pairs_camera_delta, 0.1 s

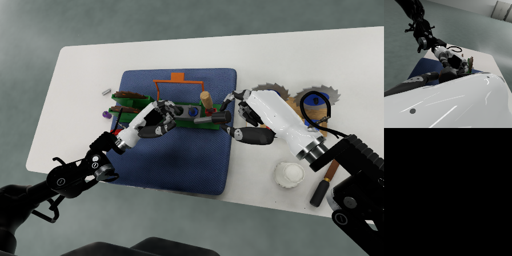R 60 -21 452, -91 7 42, -5 -100 6, 25, tips -37 123 221, -31 164 205, -40 120 159, -60 125 150, -80 130 142. L -39 -24 558, 78 -7 -62, 21 -91 36, 30, tips 36 122 223, 32 168 208, 41 123 159, 61 128 151, 82 135 145. Camera 745, -20 -25 -95

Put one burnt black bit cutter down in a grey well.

R: position x=-14 y=+3 z=+21 rotation rx=-0.9 ry=-4.8 rz=+2.4 grip=-25 thumb thumb_x=+0 thumb_y=+0 thumb_z=+0 | L: position x=+0 y=+0 z=+0 rotation rx=-0.1 ry=-0.1 rz=-0.1 grip=+5 thumb thumb_x=+0 thumb_y=+0 thumb_z=+0 index index_x=+0 index_y=+0 index_z=+0
